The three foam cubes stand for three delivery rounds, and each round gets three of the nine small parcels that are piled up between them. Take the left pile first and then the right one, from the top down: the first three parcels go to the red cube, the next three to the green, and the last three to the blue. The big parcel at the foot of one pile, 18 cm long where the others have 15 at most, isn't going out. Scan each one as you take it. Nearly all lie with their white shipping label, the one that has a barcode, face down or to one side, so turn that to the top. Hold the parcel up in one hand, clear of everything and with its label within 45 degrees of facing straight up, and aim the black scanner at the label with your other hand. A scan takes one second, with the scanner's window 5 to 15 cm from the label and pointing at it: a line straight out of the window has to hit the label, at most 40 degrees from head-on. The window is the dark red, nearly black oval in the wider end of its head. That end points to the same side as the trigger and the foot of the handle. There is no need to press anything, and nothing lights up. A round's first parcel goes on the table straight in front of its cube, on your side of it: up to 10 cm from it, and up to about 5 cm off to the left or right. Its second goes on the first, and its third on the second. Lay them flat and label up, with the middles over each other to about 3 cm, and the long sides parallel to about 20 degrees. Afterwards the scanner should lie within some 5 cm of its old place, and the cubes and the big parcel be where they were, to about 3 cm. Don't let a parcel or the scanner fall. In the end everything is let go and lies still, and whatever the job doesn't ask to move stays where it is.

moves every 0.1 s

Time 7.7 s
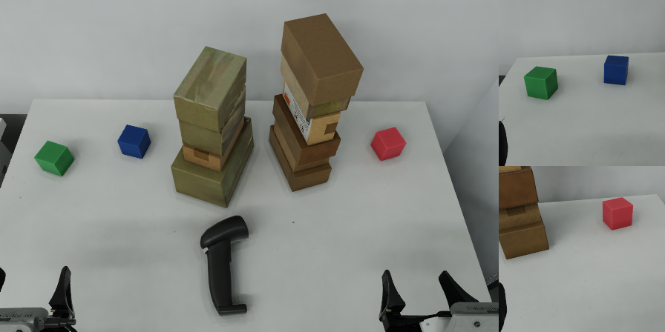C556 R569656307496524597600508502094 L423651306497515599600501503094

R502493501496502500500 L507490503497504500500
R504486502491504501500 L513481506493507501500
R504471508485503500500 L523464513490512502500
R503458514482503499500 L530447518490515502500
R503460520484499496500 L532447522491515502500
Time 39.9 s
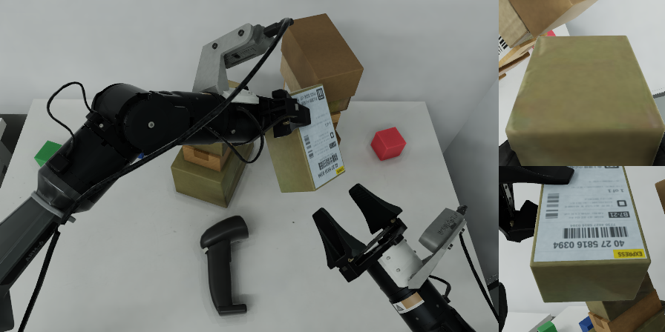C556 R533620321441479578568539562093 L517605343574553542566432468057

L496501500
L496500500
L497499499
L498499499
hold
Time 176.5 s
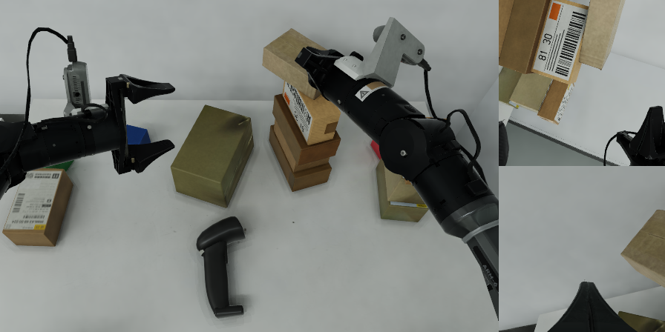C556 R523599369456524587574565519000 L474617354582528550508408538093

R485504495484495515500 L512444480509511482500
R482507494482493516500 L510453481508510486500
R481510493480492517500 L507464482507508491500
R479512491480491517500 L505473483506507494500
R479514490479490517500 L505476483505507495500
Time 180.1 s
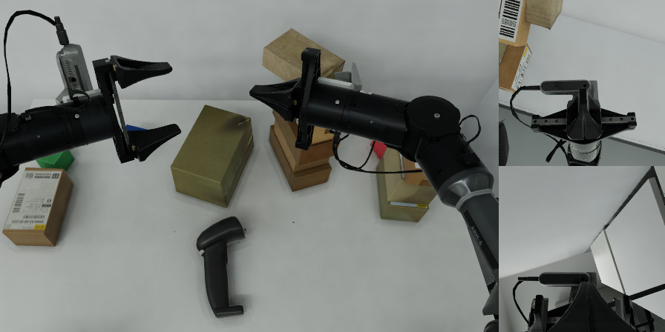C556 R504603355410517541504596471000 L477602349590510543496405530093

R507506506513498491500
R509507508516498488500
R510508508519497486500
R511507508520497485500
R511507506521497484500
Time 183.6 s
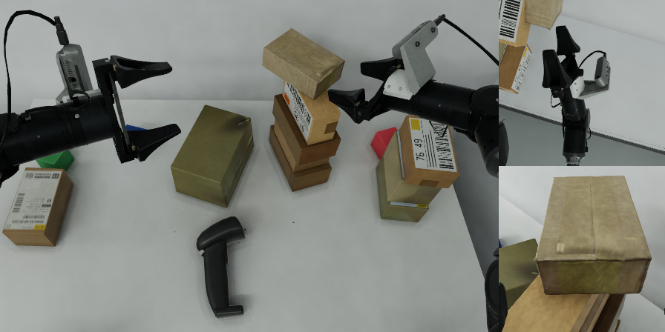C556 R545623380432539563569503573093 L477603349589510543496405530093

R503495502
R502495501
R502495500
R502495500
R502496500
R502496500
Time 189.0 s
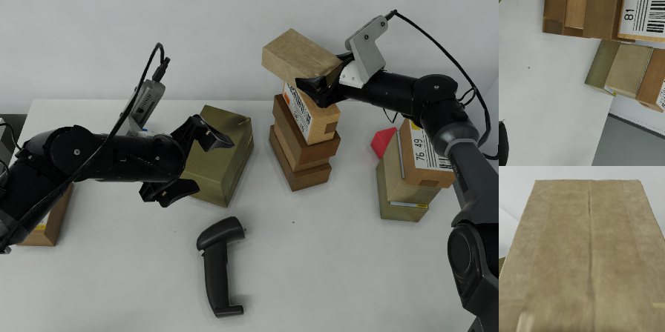C556 R532631394433539564569501572074 L490628338564567537557426534090

R501493499501500500460 L512531501510501521485
R501494499501500500460 L508522505509501515492
R502485499501501499460 L507523503509502515500
R502477499 L509525501510503516500
R502477499 L508520502511503514500
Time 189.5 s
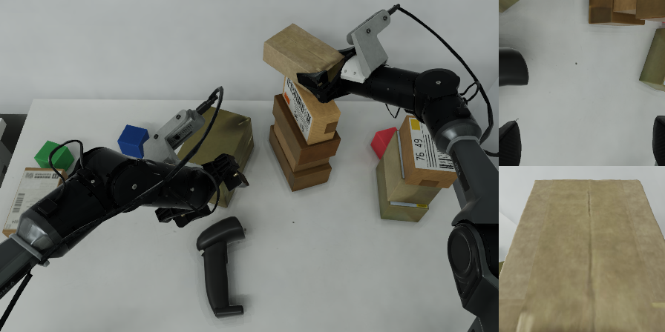C556 R533628394434539564570501571074 L495642333550580534575441530078

R499471497499500502490 L507521500511504515500
R496465496498501505490 L506523498511505516500
R496468496498501505490 L506519499511505514500
R494470496494502508490 L504522497510506515500
R490469496491502512490 L502524494510506517500
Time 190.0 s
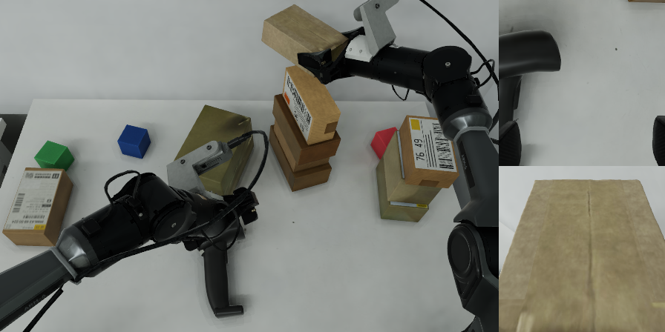C556 R531616394432538563571510570074 L497653326536588532587456524078

R490475496492502511490 L500520496510506515500
R489481497490503512490 L496522495510506517500
R488486498488503513490 L493524493510506519500
R491489499490503511490 L493519496510505517500
R489489499488504511490 L489520495511505519500
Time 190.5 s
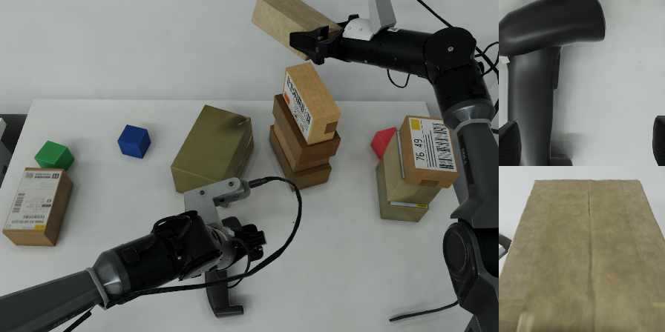C556 R526608391427535559569533565074 L496664318517593531595476519078

R487490498486504513490 L486521494511505521500
R486491498484505515490 L483520495513506522500
R484492497483505515490 L482516498514506521500
R484493498483506515490 L487507506513505515500
R484494498482506515490 L492500511511505509500
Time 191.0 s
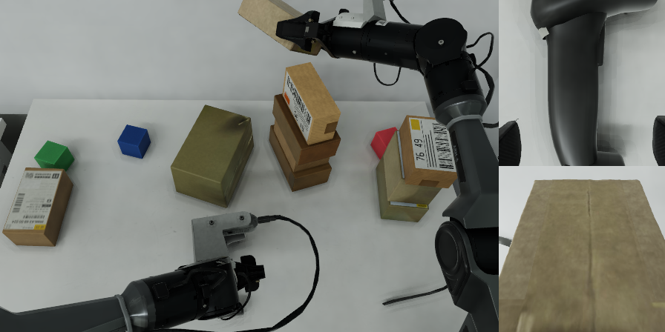C556 R519605389423535554563560550074 L492672311499594535599495515078

R483495498482506515490 L496496515510505506500
R483496498482506515490 L496495515509505505500
R483496498483506515490 L496495515509505505500
R483494498483506516490 L496495514509505505500
R483493499483506516490 L497495513508504504500
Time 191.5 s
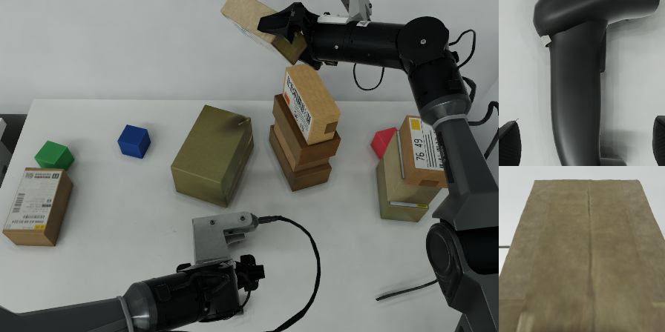C556 R511604385420535549551582526074 L491672312498592538599497514078

R483492499483507516490 L497496511507504504500
R483491499483506517490 L498497509505503503500
R483490499483506517490 L499498506503502502500
R483489499483506517490 L499498503
R483489499483506517490 L499499502
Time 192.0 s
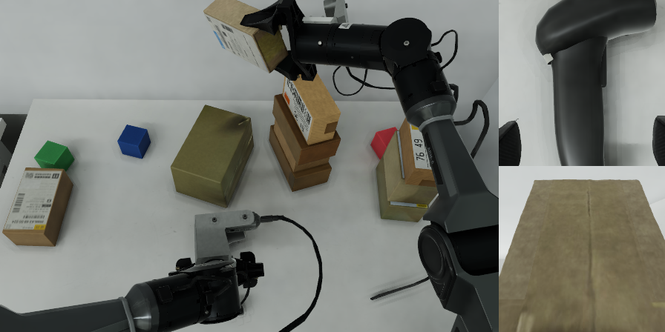C556 R504603382416532544536593501074 L491671314496591542599499511078

R482488499483506517490 L500499501
R483488499482505517490
R483488499482505517490
R484488499483505516490
R489490501489504512490
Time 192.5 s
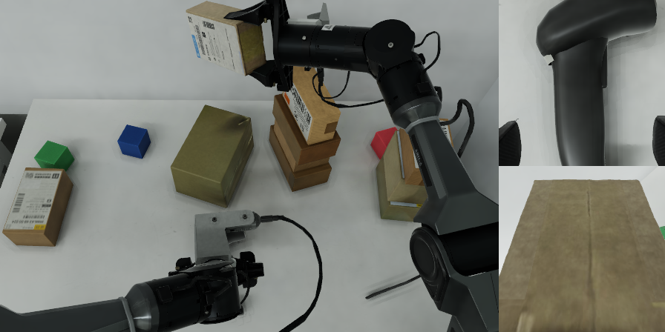C556 R496601378412527538516594471074 L491671314496590543599499511078

R491490502490504511490
R492490503491504510490
R492490503492504510490
R493491503493504509490
R494491503494504508490
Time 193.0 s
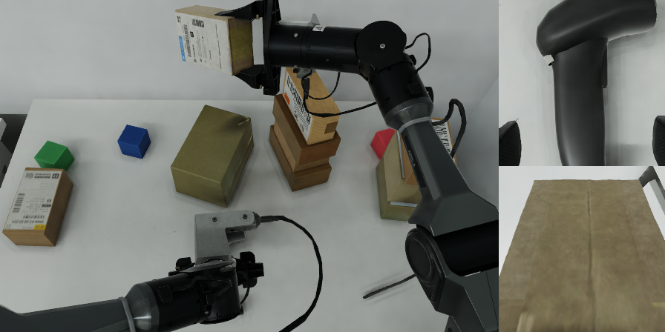C556 R492599376410524536507590457074 L491671314496590543599499511078

R494492503494504508490
R494492503493504508490
R495493503495504507490
R498494505497504505490
R500495506500504503490
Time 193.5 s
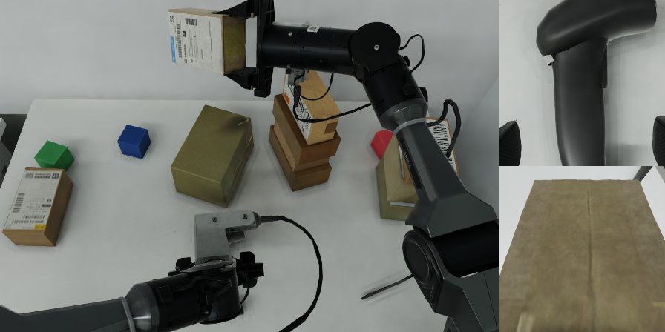C556 R489598375409521535501586449074 L491671314496590543599499511078

R501495506501503502490
R502495506501503502490
R502495506502503502490
R501496506502503502490
R501497504
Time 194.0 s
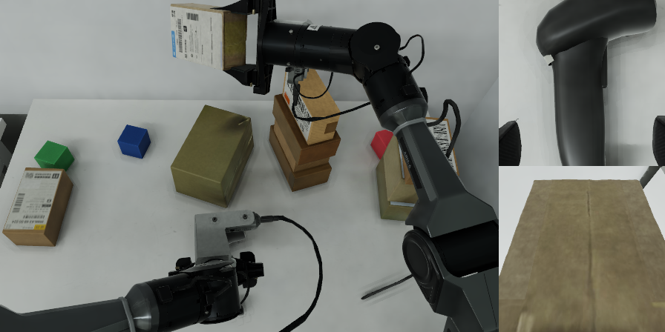C556 R490597377409520537498586450074 L491671314496590543599499511078

hold
hold
hold
hold
hold
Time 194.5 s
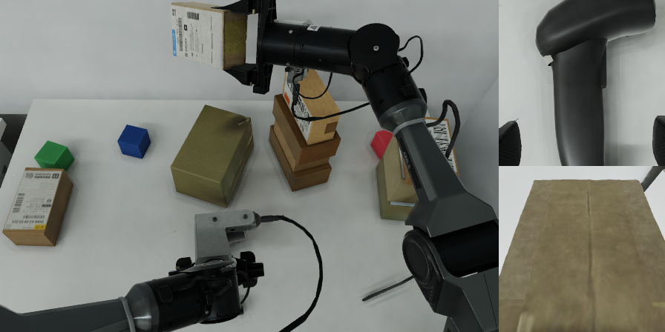C556 R490598377409519538498587450074 L491671315496590543599499511078

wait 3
L499510506500498500500
L497520512500497499500
L498529516
L498535517
L498533514
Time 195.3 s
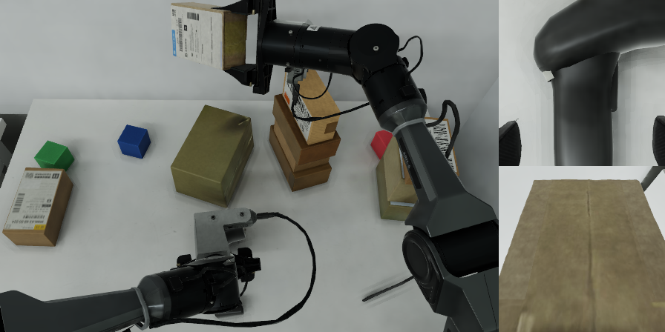C556 R490598377409519538498587450074 L489679319495590542599500513078

L498529512
L499523509
L499519507
L499512503
L498507501
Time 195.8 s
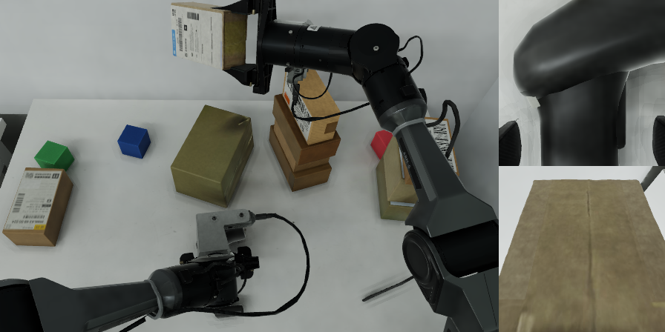C556 R490598377409519538498587450074 L490686323496590543599499513078

L498504499500499500460
L498503499500499500460
L498503498500499500460
L498502498500499500460
L498502498500499500460
